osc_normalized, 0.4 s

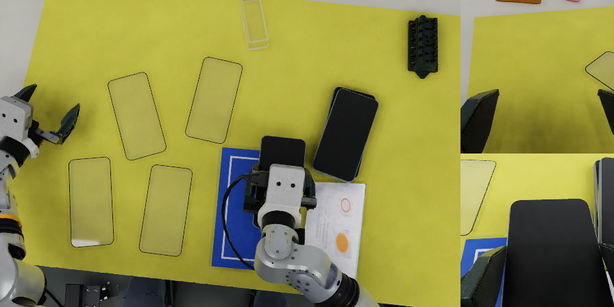R 305 -95 58, 82 -4 -57, -5 -100 0, 73. L 404 288 42, 87 -35 -34, -36 -93 5, 80. Camera 144 -25 976, 20 1 -98, 7 -100 0

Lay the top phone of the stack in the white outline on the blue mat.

[-0.094, 0.096, -0.054, 0.003, -0.003, 0.017, -0.49, 0.000, 0.000, 0.000, 0.000, 0.000, 0.000, -1.00]
